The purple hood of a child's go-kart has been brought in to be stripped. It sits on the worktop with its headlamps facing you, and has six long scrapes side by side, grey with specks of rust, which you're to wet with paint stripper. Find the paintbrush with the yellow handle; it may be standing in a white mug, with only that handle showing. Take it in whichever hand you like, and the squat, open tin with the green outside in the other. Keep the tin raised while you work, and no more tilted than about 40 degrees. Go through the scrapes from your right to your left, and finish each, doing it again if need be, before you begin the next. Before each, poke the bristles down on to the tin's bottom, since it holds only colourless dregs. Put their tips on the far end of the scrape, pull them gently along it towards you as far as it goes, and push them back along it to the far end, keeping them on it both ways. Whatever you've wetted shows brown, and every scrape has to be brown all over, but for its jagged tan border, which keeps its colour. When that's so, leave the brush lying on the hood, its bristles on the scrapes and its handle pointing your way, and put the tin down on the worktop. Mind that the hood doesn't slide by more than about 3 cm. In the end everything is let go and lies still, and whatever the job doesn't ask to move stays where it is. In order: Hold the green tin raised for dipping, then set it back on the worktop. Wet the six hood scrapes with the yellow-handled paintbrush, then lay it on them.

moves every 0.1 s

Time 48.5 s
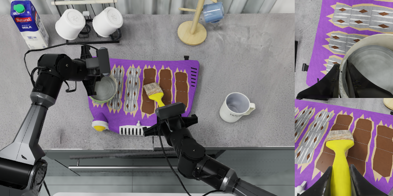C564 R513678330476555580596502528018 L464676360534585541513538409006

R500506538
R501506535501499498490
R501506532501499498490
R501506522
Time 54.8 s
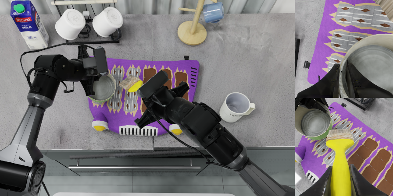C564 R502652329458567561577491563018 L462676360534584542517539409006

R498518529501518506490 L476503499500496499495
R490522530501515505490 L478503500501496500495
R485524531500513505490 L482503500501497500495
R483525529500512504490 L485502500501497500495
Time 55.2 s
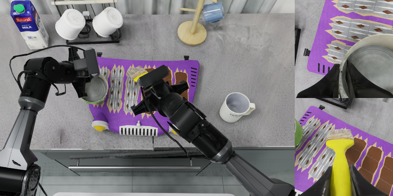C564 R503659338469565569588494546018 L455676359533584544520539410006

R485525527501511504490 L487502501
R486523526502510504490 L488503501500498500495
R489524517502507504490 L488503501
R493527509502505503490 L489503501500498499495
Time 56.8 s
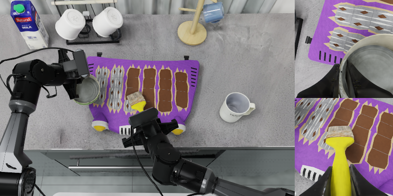C564 R499677318477565573593491536018 L448676359532583545524539411006

R510511463500503492490
R510511463501503492490
R509511468501503492490
R508512474502503492490
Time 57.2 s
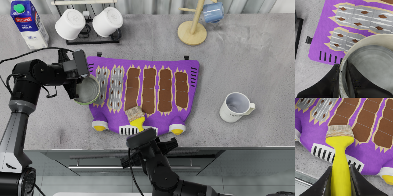C564 R498679305478566572592490538018 L448676359532583545524539411006

R507510494502503493490
R507509512502503494490
R508506530502503495490
R508506542501503496490
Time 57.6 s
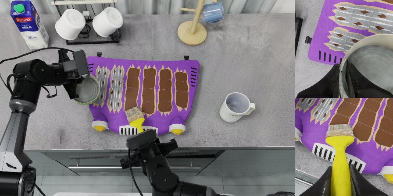C564 R498679308477566572593491537018 L448677359532583545524539411006

R507506540501502496490
R505505541501502496490
R504505543501502497490
R504505540500502497490
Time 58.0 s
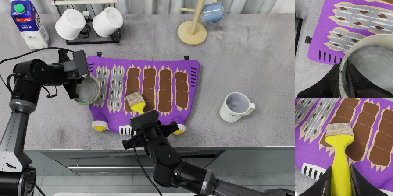C564 R499678321476564573593493536018 L448677359532583545524539411006

R504505539500502498490
R503505538500502498490
R503504540500502499490
R502503540500502500490
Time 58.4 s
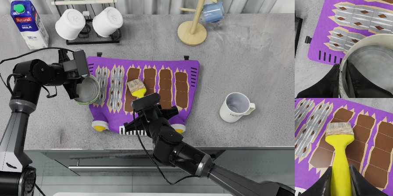C564 R500678333476563574594495535018 L448677359532583545524539411006

R503503538
R503503536500502500490
R503503524
R500496517 L500499499
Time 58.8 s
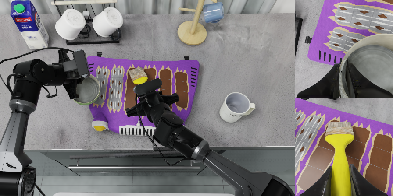C564 R500678343476563574594496533018 L448677359532583545524539411006

R498490512499500500490 L500499499500499501495
R498487511
R500487510
R500489508
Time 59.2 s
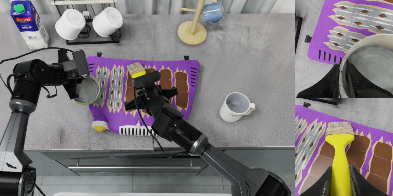C564 R499674346475563574594497534018 L448677359531584545525538411006

R501493506
R500494503501500500490 L500499499
R499493501501499502490
R498491500502498503490 L500499499
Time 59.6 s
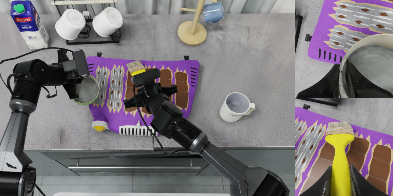C564 R499673347475563574594497534018 L448677359531584545525538411006

R497489500503498503490 L500499498
R497488499503498503490 L500499498
R499489499502499502490
R500491499
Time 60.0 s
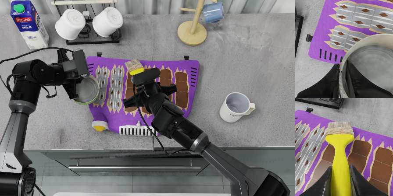C564 R498672347474561574594498535018 L448676359531584546525539411006

R500492499
R500492499
R500492499
R500492499
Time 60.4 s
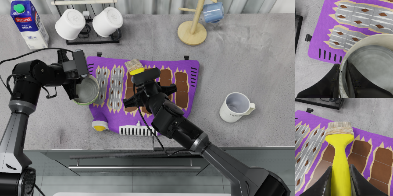C564 R498672347473561575594498535018 L448677358531584545525539411006

R500493500
R499495500
R499497500
R499498500
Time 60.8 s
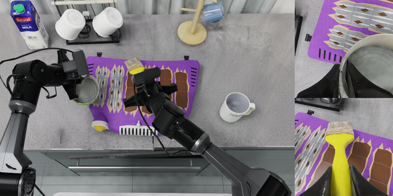C564 R498671347473560575594499535018 L448677358531584545525539411006

hold
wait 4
R499496493499497499490
R498491485498495498490
R495483475497490496490
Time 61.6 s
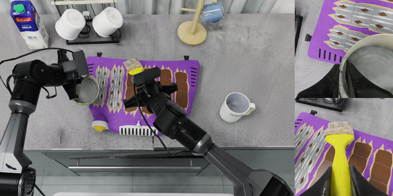C564 R498668345471561574592498538018 L448677358531584545525539411006

R494478468497487495490
R493481471497487495490
R491482469496485495490
R489483467495483495490
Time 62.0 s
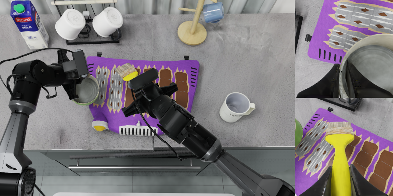C564 R496660336463564567585495552018 L448677358531584545525539411006

R490487471496485496490
R486487470495483496490
R481487469495480495490
R472492471494477495490
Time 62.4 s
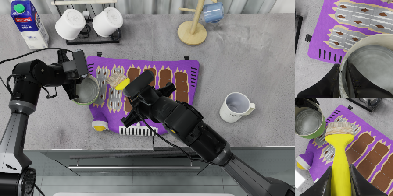C564 R492652327454568557574494567018 L448677358531584545525539411006

R464501474494476494490
R459514485494480495490
R457521493494483497490
R460526504495489499490
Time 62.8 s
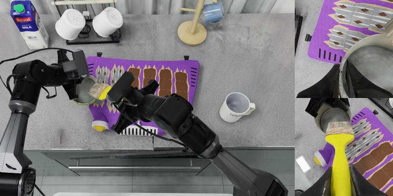C564 R482652324447572545558492581018 L448677358531584545525539411006

R463527511497494501490
R466528515498497503490
R467526516498498504490
R472525513498499504490
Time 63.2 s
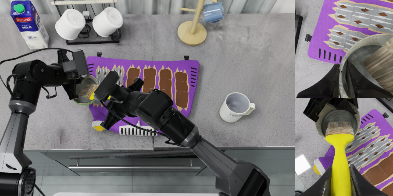C564 R473661330446572543555492583018 L448677358531584545525539411006

R476525510498499504490
R486514503498499503490
R493507497497499503490
R500498491496499502490
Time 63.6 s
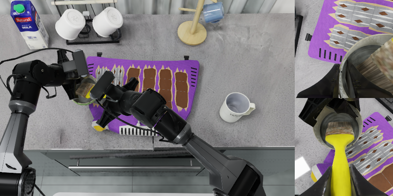C564 R470664332445571544555492583018 L447677358530584545525539411006

R503491488496499502490
R512483481496499501490
R519475475496499501490
R523470473497499502490
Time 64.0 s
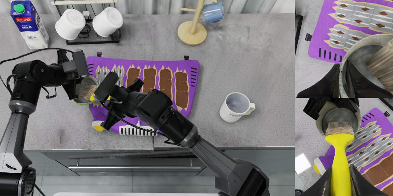C564 R475660328446573542555492583018 L447677358530584545525539411006

R524471473497499502490
R524480483497503502490 L501499500
R524489493497507501490 L501498499
R524502506497513500490 L496499497
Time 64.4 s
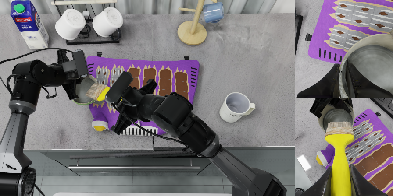C564 R483650323447571545558492581018 L448677358530584545525539411006

R524511515497518500490 L492500495499500501495
R517519523497522499490 L483504492498499502495
R508523528498523500490 L475509490496498503495
R498525530499521501490 L473512490496498503495
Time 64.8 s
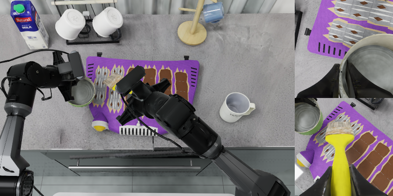C564 R491653331460572557575491565018 L443677356529584545525538411006

R490530531499519501490 L475512491496498503495
R485532530499517501490 L478511492497499502495
R484529530500516501490 L481510492497499502495
R486526529501514502490 L484509493497499502495
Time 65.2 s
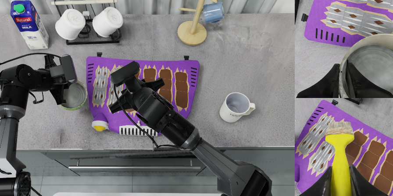C564 R488662340472572564587491549018 L437679354526586544526538411006

R488524527502513502490 L486509494497499501495
R492525519502511502490 L488508494497499501495
R495526511502508501490 L488509494497500501495
R498527503502505501490 L490508494497500501495
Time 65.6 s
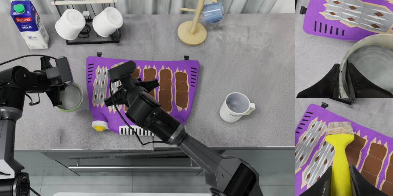C564 R486669346477570568592492539018 L434680353525586544527537411006

R500530499 L490508495497500501495
R503524489500501498490 L490508495496499500495
R505513481 L490508494496499500495
R507509470500501497490 L492508495497500500495
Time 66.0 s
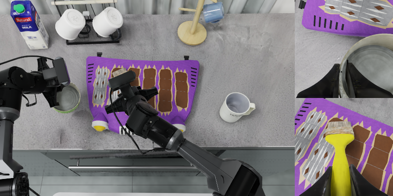C564 R486676343478570568592491539018 L431681353524587543527536411006

R508511464500501495490 L495507496
R509512461500501494490 L497506497
R510513461500502494490 L498506497
R511514462501502493490 L498506497
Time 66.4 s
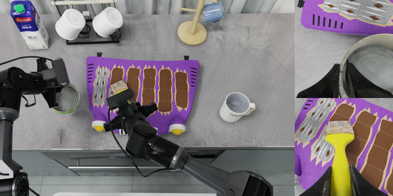C564 R485678330478569569591489541018 L431681352524587543527536411006

R512515463501503493490 L497506497
R513515463501503492490 L498504498
R514516464502503492490 L499503498
R514516465502503492490 L500502499
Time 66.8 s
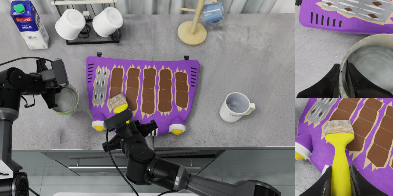C564 R485680316478569569590486542018 L430682352524587542527535410006

R514516466503504492490 L500502499
R513516471503504491490
R513516476503504491490
R512514495502504492490
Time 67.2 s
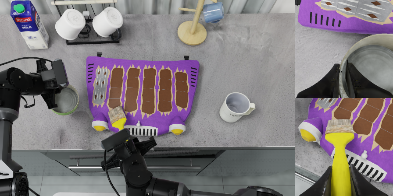C564 R484682305478569569589485543018 L430682352524588542527535410006

R511512512502504493490
R511509530501505494490
R510507543500505495490
R509507540500504495490
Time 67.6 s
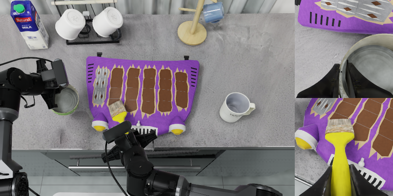C564 R485681313478569569590487542018 L430682352524588541527535410006

R509507541499504496490
R507507542499504496490
R507507539499504496490
R507508537499503496490
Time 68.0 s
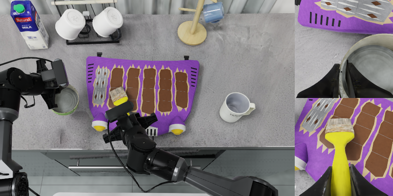C564 R485679325478569569591489540018 L430682352524588541527535410006

R506508536499503497490
R505507538498503498490
R505506539498503498490
R506505537498503498490
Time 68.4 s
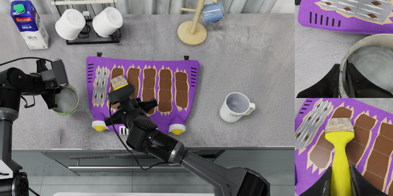C564 R485679337478569569592491539018 L430682352524588541527535410006

R506505535498503498490
R504499528498502498490 L500500501
R502494520 L499500502
R501491513499501498490 L499500503500499501495
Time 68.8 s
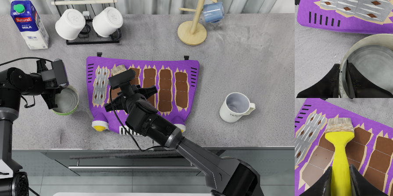C564 R485676346477569569592492538018 L430682352525588541527534410006

R502491508 L499499503
R503496505 L499498503
R506498503499502498490 L499497503
R507499501 L499497504502499501495
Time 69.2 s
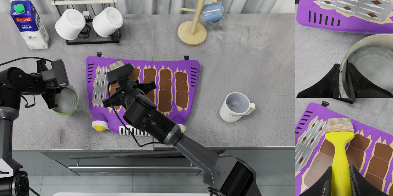C564 R484673347477569569592492538018 L430683352524588541527534410006

R508498501499503499490 L499497504
R508495501 L499498504
R508494500500503500490 L499498503
R508493500 L499499503
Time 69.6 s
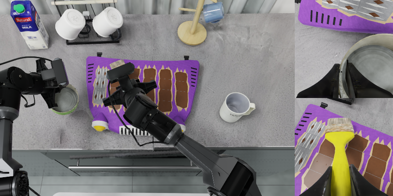C564 R484672347478569569592492538018 L430682352524588541528535410006

R508496500 L499499503
R508496500 L499499503
R507497500 L499499502
R507497500
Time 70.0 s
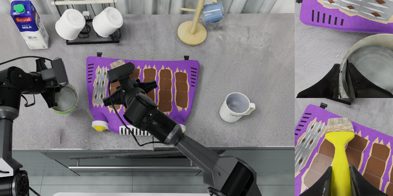C564 R485671347478569569592492537018 L430682353524588542528535411006

R507497500
R506498501
R504499501
R502500501
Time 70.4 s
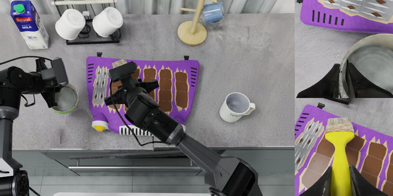C564 R486670347479569569593492536018 L429682353523588542528535411006

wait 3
R497498494499497500490
R494496487498494501490
R490492476497488501490
R485491468496483501490
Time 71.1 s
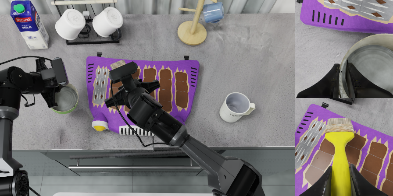C564 R486668344475570567591493541018 L429682353523588542528535411006

R481490462495480500490
R477490459495478501490
R475491458495477501490
R474491459494476501490
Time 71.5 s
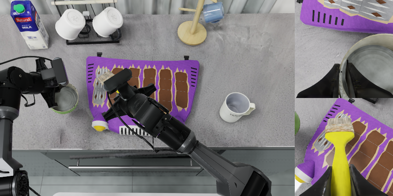C564 R481663333461573557580495560018 L429682353523588542528535411006

R471492460494476501490
R468492460494475502490
R461493464495476504490
R456495469496476505490
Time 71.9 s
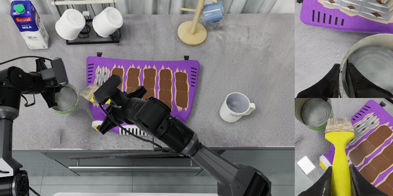C564 R474659324449574544563498577018 L429682353523588542528535411006

R455504482496481505490
R456511492496486505490
R459518500496491504490
R460521504497494504490
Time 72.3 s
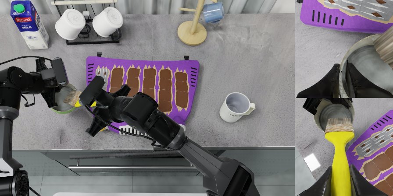C564 R464662324443574536554499584018 L429682353523588542528535411006

R461522506497496505490
R462521506498497506490
R467519504498497506490
R471518501498497506490
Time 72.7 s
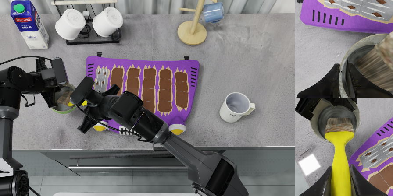C564 R456670328443574536553499585018 L429682353523588542528536411006

R481508496497498506490
R488500492497498505490
R495493487496498504490 L502498499
R499487485496497504490 L502498499
